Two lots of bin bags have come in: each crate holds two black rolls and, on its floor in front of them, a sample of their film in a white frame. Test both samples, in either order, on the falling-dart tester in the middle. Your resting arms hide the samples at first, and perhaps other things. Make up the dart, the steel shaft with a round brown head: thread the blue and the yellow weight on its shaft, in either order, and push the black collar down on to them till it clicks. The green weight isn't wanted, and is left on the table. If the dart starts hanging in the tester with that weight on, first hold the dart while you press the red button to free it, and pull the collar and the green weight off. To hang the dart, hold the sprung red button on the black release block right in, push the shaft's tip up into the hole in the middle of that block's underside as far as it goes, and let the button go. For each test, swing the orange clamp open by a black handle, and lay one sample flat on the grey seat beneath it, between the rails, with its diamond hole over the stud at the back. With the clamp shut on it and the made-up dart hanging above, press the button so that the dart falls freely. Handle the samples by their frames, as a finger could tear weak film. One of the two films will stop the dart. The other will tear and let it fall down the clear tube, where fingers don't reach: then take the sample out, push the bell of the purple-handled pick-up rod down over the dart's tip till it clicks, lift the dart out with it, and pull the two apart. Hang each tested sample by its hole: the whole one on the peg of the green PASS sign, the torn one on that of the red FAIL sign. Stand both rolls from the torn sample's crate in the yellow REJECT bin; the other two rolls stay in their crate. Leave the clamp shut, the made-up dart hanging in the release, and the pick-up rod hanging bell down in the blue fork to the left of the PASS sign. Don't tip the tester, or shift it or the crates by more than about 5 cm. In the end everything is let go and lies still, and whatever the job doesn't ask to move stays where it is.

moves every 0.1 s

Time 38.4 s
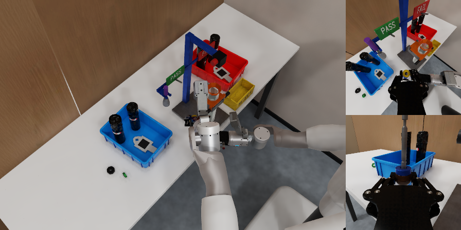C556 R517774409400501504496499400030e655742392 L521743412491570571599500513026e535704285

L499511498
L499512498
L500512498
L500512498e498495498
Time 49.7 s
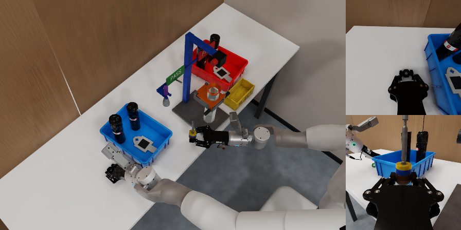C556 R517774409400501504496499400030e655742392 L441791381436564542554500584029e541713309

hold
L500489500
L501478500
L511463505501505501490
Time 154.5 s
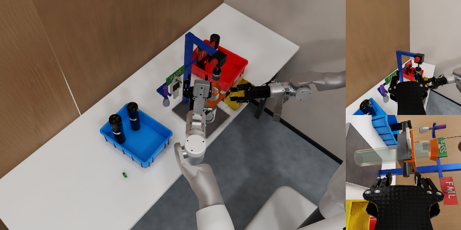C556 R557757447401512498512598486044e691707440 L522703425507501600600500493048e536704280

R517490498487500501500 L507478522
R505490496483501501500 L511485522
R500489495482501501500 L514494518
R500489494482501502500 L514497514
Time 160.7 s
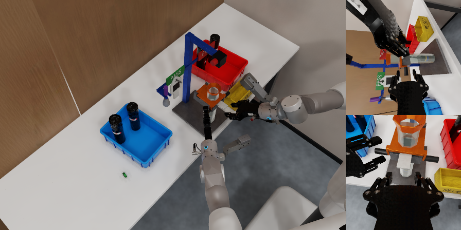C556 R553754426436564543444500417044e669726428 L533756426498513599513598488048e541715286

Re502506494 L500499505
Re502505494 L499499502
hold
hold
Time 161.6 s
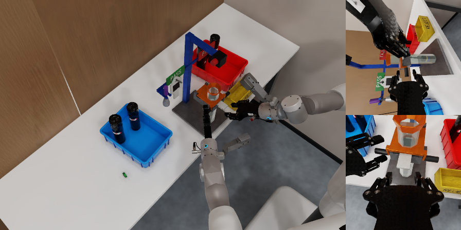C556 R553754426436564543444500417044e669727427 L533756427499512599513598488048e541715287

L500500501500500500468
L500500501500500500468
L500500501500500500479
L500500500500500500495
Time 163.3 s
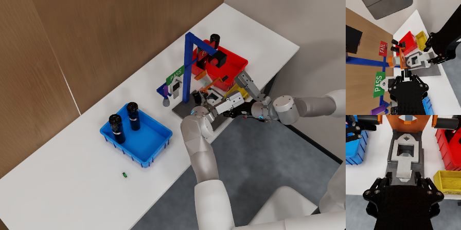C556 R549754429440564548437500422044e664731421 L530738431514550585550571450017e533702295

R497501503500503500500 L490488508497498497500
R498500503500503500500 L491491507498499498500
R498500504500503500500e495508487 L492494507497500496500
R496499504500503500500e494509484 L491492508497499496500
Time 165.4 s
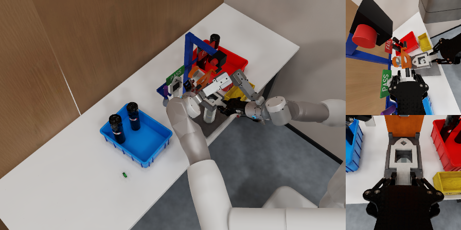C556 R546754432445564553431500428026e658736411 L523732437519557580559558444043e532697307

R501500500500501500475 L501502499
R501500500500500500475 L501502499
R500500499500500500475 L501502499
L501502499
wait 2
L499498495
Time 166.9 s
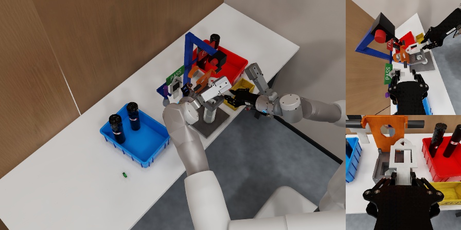C556 R552746439437551559431500427026e669738411 L521726427519558579559557443045e530694298

R523506521507501507490
R524504524509500510490
R522505521509500507490
R517506519509499508490
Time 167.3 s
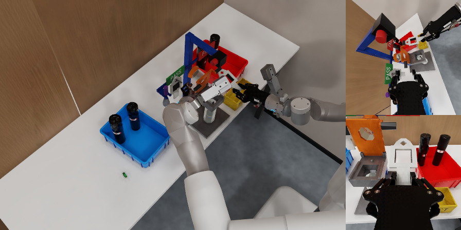C556 R561747449431533565431499428026e686735414 L521726427519558579559557443045e530694297

R514503523512499512490
R507506523513501511490
R496505517512500511490
R487501514512500512490
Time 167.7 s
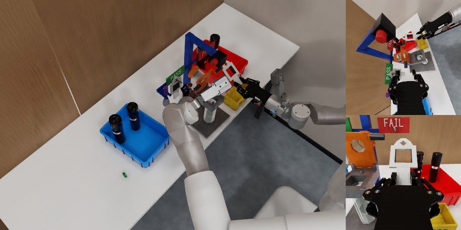C556 R562747457428506569431499427026e689734414 L521726427519558579559557443045e530694297

R485499516513500512490
R484498515513500513490
R484498516513501513490
R483499515513500513490
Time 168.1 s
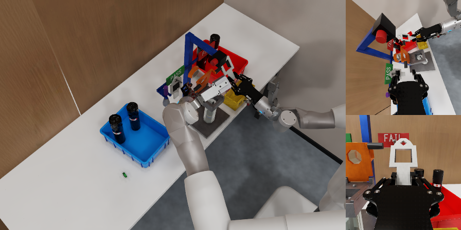C556 R556745462429478567431499427026e679737412 L521726427519558579559557443045e530694297

R483498515513500512490
R490500511507501506490
R489499507506501505490
R488496505508500508490
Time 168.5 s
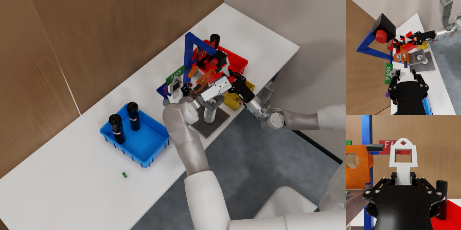C556 R551745465433461563431500427026e667738410 L521726427519558579559557443045e530694297

R489498506506500506490
R491499503502500502490
R493499499
R493498496
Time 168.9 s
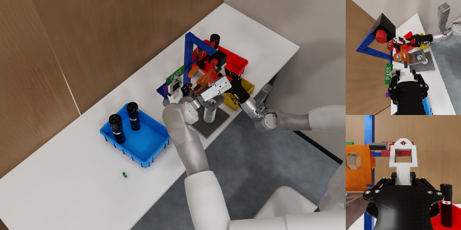C556 R548745466434457562432499427026e659737409 L521726427519558579559557443045e530694297

R494499496
R494499496
R494499497501501500490
R496499499e493500495
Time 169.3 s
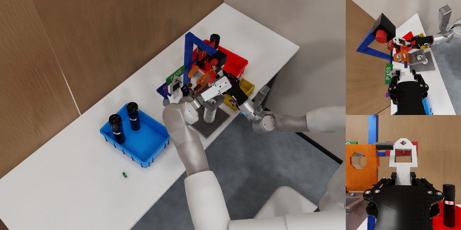C556 R546745464435456562431500427026e657737408 L521726427519558579559557443045e530694297

R498499501
hold
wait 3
R501501499
R502502499
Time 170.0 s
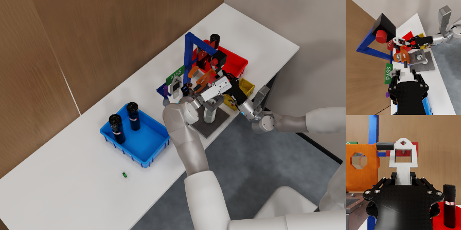C556 R546745464435456562431500428026e656737407 L521726427519558579559557443045e530694297

R499502502
R495502506
R493501507
R493500507
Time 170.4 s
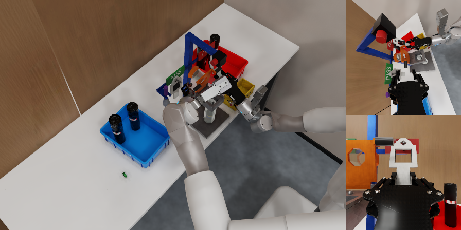C556 R544746465435456562431500428026e654736407 L521726427519558579559557443045e530694297

R495500506
R495499506
R494500506
R494500506
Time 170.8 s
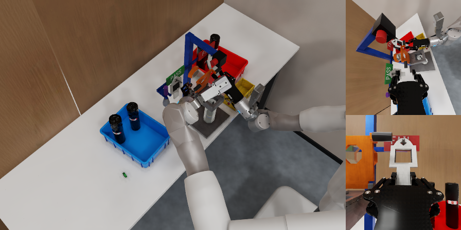C556 R542747467435456562431500428026e650735407 L521726427519558579559557443045e530694297

R497499503
R499498502
R499498501
hold
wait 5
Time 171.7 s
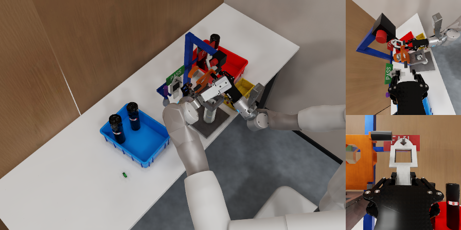C556 R541747468435456562431500428026e649735407 L521726427519558579559557443045e530694297

R500500500500500500519 L494499496504497493500
R500500500500500500519 L488499492508493487500
R500500500500500500515 L482503488508490485500
L484504488508491485500
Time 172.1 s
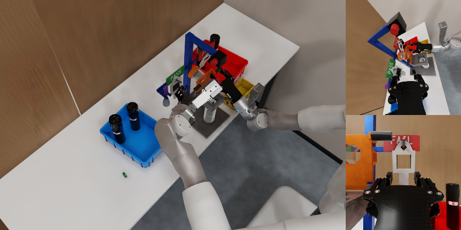C556 R541747468435456562431500428043e650735407 L517724424521545587574551456045e531698292

R508500493 L485503489508491486500
R516500485 L484504489508491485500
R523501477499497498500 L485503490508492485500
R524500473498493497500 L484504492507491486500
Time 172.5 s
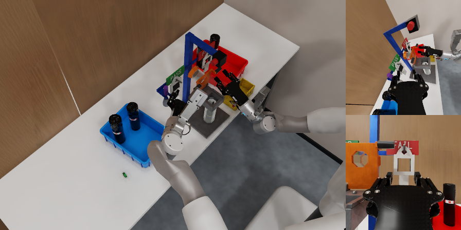C556 R547745462433458561433500426043e660737408 L511723421517529594588538472045e534703286

R518500480499494498500 L489504495504494492500
R512498482498491495500 L489503496505494491500
R509494480497486492500 L485499497508492487500
R512491478497484491500 L483502498508491485500
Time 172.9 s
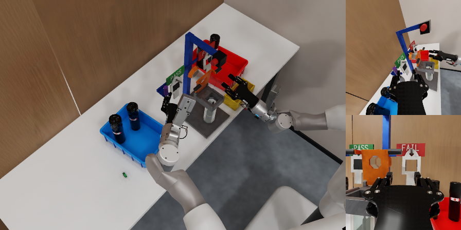C556 R551744455423464553443502418043e675737412 L506723419512519597594528483045e536706284

R512491477497484491500 L484502500508492485500
R511490476497484491500 L484501501508492485500
R511490477497483491500 L483501502508491485500
R512490477498483491500 L487502508507493488500
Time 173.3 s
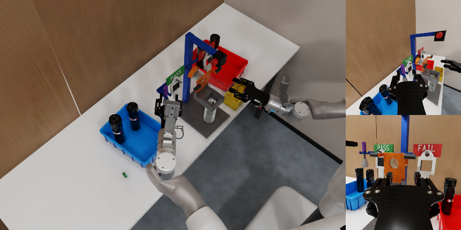C556 R556740445407480532467503406043e693728422 L498722420501504600600506498045e539712286

R512490478498484491500 L490502513505495491500
R510491480498486492500 L495501518503497495500
R508492484498488494500 L498499519
R507494488499491495500 L500498518
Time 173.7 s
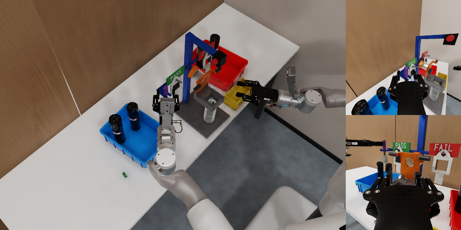C556 R560737438401491514486502401043e701718428 L496722426498500600600499502045e540714292

R505496492500494497500 L500499512
R504496493499495497500 L501500506
R504497493499495497500 L501500503
R503495493500495497500
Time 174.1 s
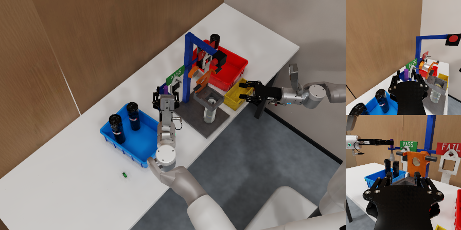C556 R561736435400496506494501400043e704714431 L496722428498500600600499502045e540714294

R503497494499495497500
R503496494499495498500
R504497494500495498500
R503497496500496498500
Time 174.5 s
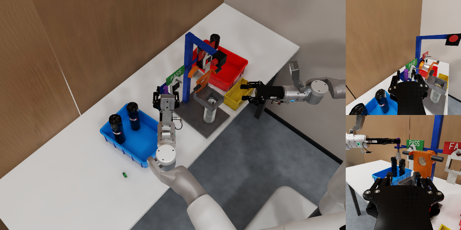C556 R562735432400499499501500400043e705711432 L496722428498500600600499502045e540714294

R501498499
hold
hold
hold
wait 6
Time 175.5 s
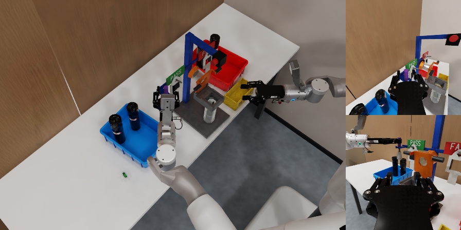C556 R562734432400500498502500400043e705710432 L496722428498500600600500502045e540714295

L500500499500500500460
L499500499500500500460
L499500499500500500468
L499500499500500500486
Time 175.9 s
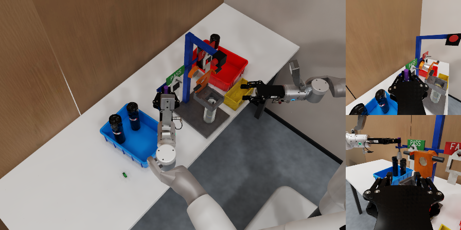C556 R562734432400500498502500400043e705710432 L496722428498500600600500502015e540714294

L499500499500500500486
L499500499500500500486
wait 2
L500494499
L501488499
L510489491
L518493483
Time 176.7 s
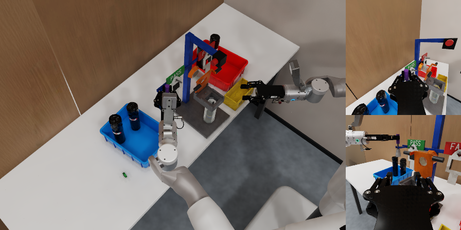C556 R562734432400500498502500400043e705710432 L498719426498500600600500502015e540714291

L529503484
L535505489
L539505497
L538506503
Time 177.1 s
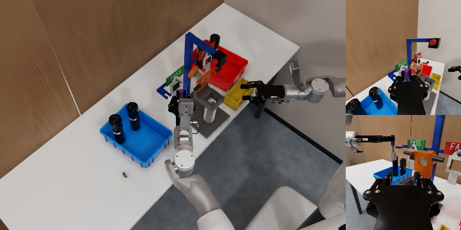C556 R562734432400500498502500400043e705710432 L510720423497500600600500503015e543716282

L538507506
L538507510
L538507513
L531506512
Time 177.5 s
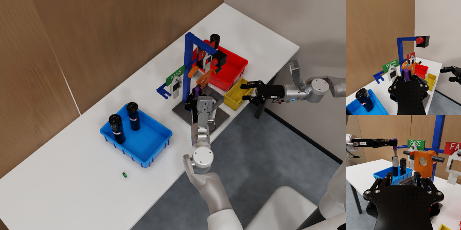C556 R562734432400500498502500400043e705710432 L523722427497500600600500503015e545719283

L528506516
L526507521
L523505518
L517502515
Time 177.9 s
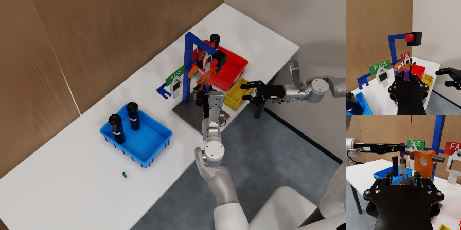C556 R562734432400500498502500400043e705710432 L532725433498500600600500502015e547722287

L514502514
L515502513e508509512
L512502511e508508510
L509502508
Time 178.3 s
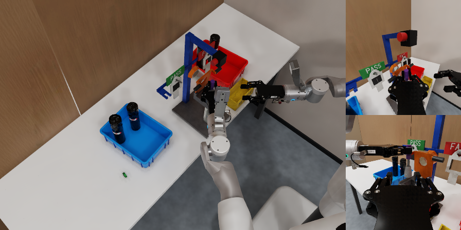C556 R562734432400500498502500400043e705710432 L537726438498500600600500502015e550725292

L505502505
L506502504
L507502505
L508501506
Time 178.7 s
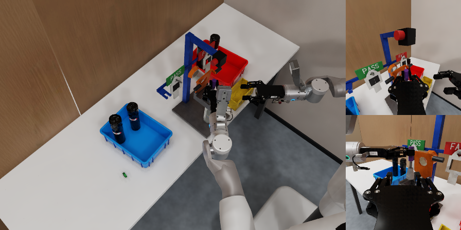C556 R562734432400500498502500400043e705710432 L538727440498500600600500502015e550725293

L507501506
L507500506
L505500504
L503499502
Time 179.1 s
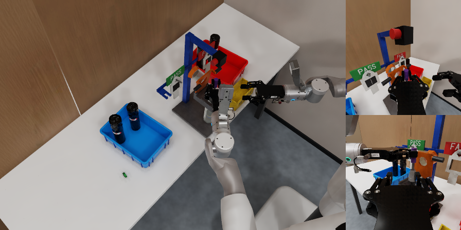C556 R562734432400500498502500400043e705710432 L540727441498500600600499502015e551726295

hold
L502499501
L502499501
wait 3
L500507501
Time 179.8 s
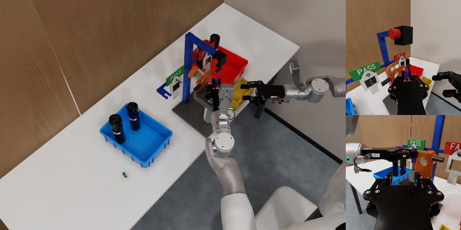C556 R562734432400500498502500400043e705710432 L540727442498500600600500502015e551726295

L500515502
L501524501
L501528500
L501527499
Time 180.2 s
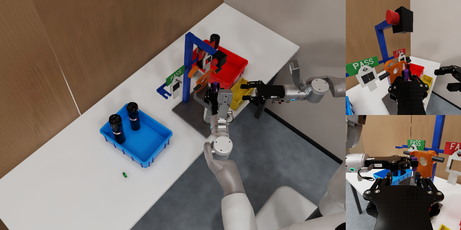C556 R562734432400500498502500400043e705710432 L540735442498499600600500502015e553727296

L500523499
L499519499
L499517499
L500515499
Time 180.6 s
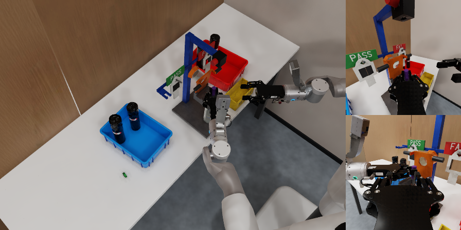C556 R562734432400500498502500400043e705710432 L540741442498499600600500502015e554729298

L500514499
L500515498
L501516498
L501510499
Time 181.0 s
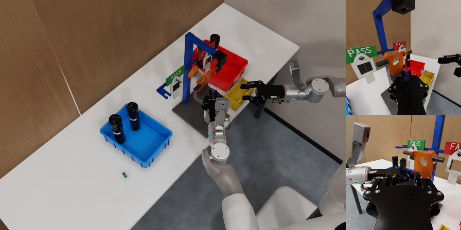C556 R562734432400500498502500400043e705710432 L539745442498499600600500502015e555729298

L501506499
L501497499
L501489499
L500475499
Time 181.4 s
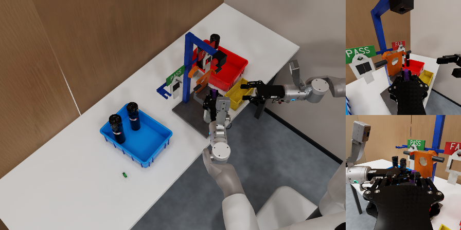C556 R562734432400500498502500400043e705710432 L540743442498501600600500502015e554729298

L498465499
L498458500
L498458500
L498458499
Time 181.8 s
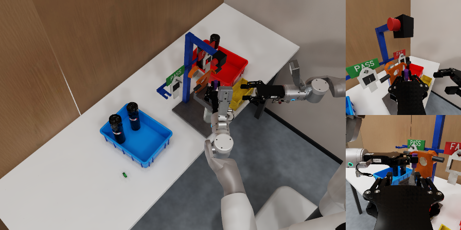C556 R562734432400500498502500400043e705710432 L540729442498501600600499502015e551726296

L498458499
L499460499
L499461499
L500465498
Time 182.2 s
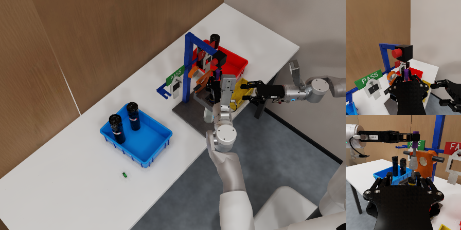C556 R562734432400500498502500400043e705710432 L540715442498501600600499502015e548724295

L500467498
R490500500 L506477492
R480501499 L511484487e504504490
R476500500 L516494483e507506485
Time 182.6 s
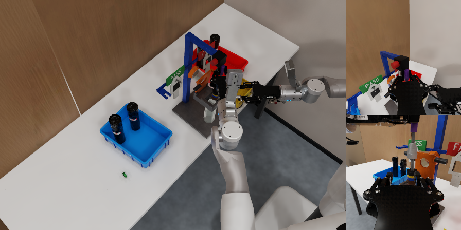C556 R558734432400500498502500400043e702713432 L544707439498500600600500502015e548723293

R476500501 L517498481
R485500501 L511500487
R487500500 L504500495
R485502500
